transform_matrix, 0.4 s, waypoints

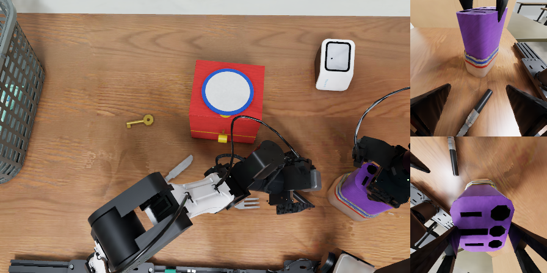R 188 -343 162, -5 3 -100, 79 -61 -5, 70. L 200 -208 96, -3 -89 -45, -100 3 -1, 91. Camera 27 26 893, 35 1 -94, 0 -100 -1
right matrix: 0.610 0.791 -0.046 0.188 0.792 -0.610 0.025 -0.343 -0.008 -0.052 -0.999 0.162; gripper: 0.070
left matrix: -0.021 -0.999 -0.028 0.200 -0.446 0.035 -0.894 -0.208 0.895 -0.007 -0.447 0.096; gripper: 0.091

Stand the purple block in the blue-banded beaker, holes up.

right matrix: 0.610 0.791 -0.037 0.186 0.792 -0.610 0.022 -0.341 -0.005 -0.043 -0.999 0.144; gripper: 0.029
left matrix: -0.022 -0.999 -0.029 0.200 -0.445 0.035 -0.895 -0.208 0.895 -0.007 -0.446 0.096
